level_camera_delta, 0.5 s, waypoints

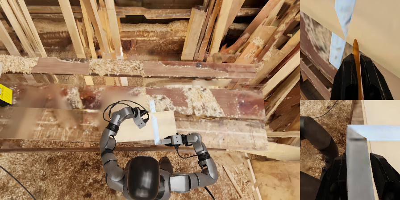R 100 1068 118, -87 50 -5, -9 -5 99, 28. L -26 1053 287, 53 82 22, -74 58 -35, 7. Camera 1100, 1 94 33, 100 -1 0

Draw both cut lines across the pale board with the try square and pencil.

R502500508501501499472 L507484507504499495493
